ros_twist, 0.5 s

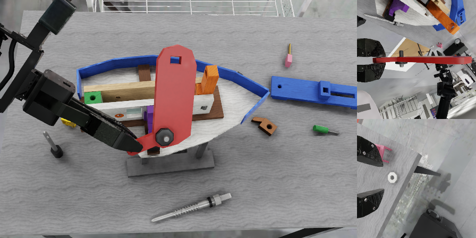R 273 -587 59, 23 13 -96, -50 86 0, 44. L 354 13 317, -37 -82 -45, -62 -14 77, 9. Camera 153 3 867, 40 -10 -91, -6 -99 8

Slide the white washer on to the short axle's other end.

right_twist: {linear: {x: 0.004, y: 0.003, z: -0.051}, angular: {x: 0.00, y: 0.02, z: -0.02}}
right_gripper: {position: 0.046}
left_twist: {linear: {x: 0.000, y: 0.000, z: 0.000}, angular: {x: 0.00, y: 0.00, z: 0.00}}
left_gripper: {position: 0.000}
